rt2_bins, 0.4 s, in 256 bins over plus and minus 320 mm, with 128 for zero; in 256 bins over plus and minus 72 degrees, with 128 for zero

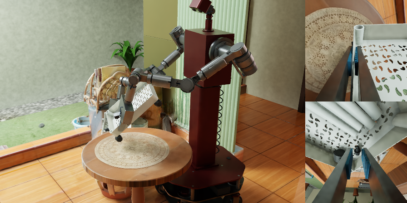R 513 -221 -25, 21 8 -97, -39 92 -1, 17. L 568 141 123, 17 -28 -95, -12 -96 26, 4. Camera 950 1678 847, -32 -88 -34, -94 34 0

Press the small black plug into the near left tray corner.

0 129 129 120 128 128 128 199 128 128 128 128 128 128 255
